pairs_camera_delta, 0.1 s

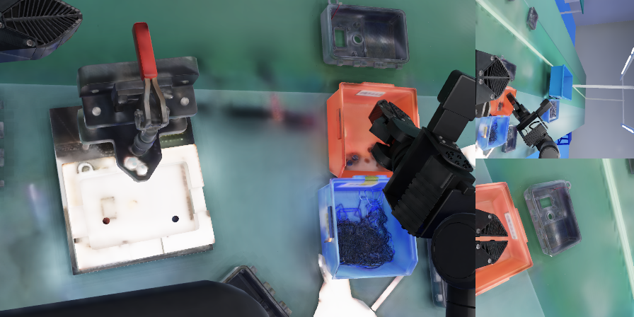R 222 -68 925, -2 -45 89, 91 36 20, 6. L -138 -107 496, 84 -18 51, 27 96 -11, 0. Camera 866, 28 -18 -94

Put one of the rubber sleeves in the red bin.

R: position x=-7 y=+6 z=+15 rotation rx=-0.4 ry=-0.2 rz=-0.1 grip=-6 | L: position x=+0 y=+0 z=+0
